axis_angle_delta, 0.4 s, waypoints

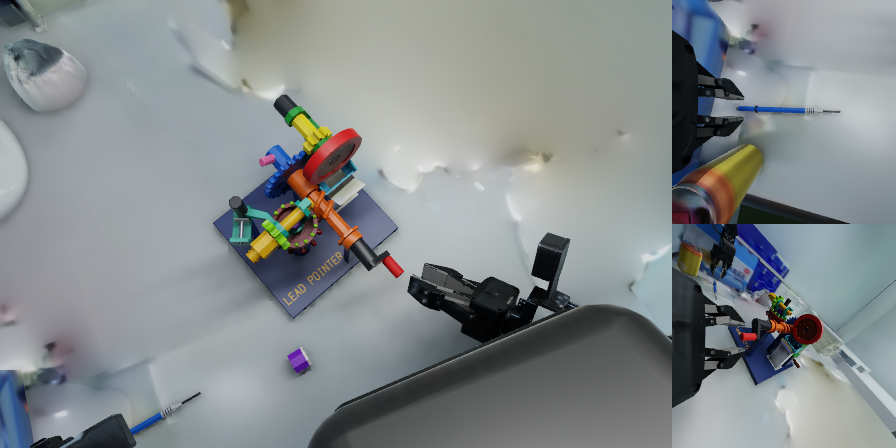R 226 -115 136, 72 61 -34, 25 -68 -69, 36. L 173 434 61, 4 3 -100, -99 -14 -5, 26. Camera 164 42 907, 23 -9 -97, -36 -93 0

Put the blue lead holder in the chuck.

right position: 0.0 0.0 0.0; gripper: 3.5
left position: -0.1 0.3 -0.1; rotation: 0.75 -0.48 0.46 0.2; gripper: 2.6
